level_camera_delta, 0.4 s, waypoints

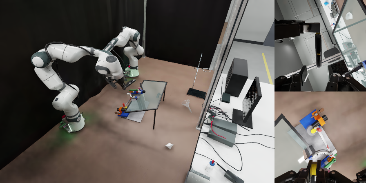R -113 763 1079, 18 92 34, -62 -16 77, 12. L -107 733 1186, 80 7 -60, 17 92 34, 46. Camera 1122, 0 60 80, 100 0 0

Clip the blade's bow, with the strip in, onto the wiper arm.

R500500500500500500488 L528501477499499499499
